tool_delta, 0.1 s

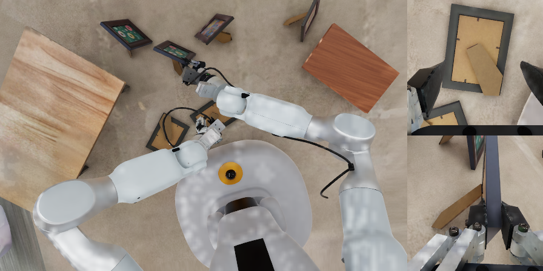R -96 989 85, -60 63 49, 39 -31 87, 13. L 28 983 -167, 24 95 19, 69 -3 -73, 77. Camera 1162, -1 98 -21, 100 1 0

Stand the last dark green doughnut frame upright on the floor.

R492501504499500499487 L500500500500500500501
